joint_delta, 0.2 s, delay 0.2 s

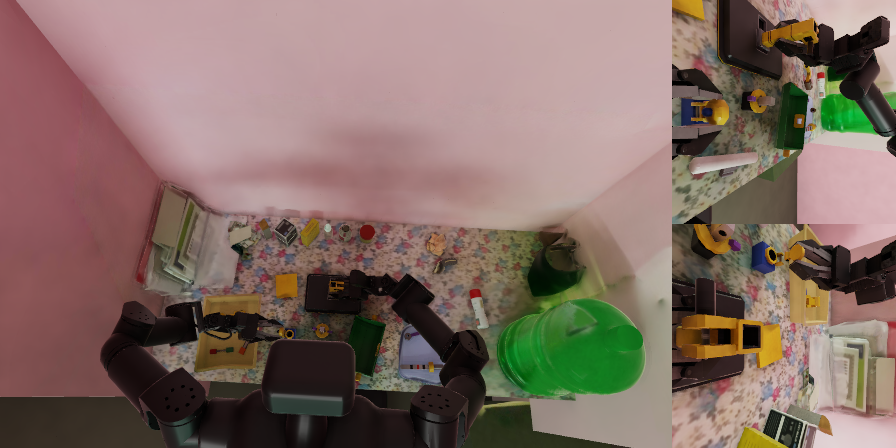R joints -30 -33 63 -70 -21 -8 46, 400 -21 73, 2 86 -50, 100 -1 2, 24. L joints -56 54 -130 -77 41 -49 -20, 246 152 78, -2 -92 -40, -100 2 1, 26. Camera 65 -43 1399, 40 2 -92, 6 -100 1

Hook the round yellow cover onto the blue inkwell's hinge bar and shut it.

R502516503538506477502476 L500500500500500500500474
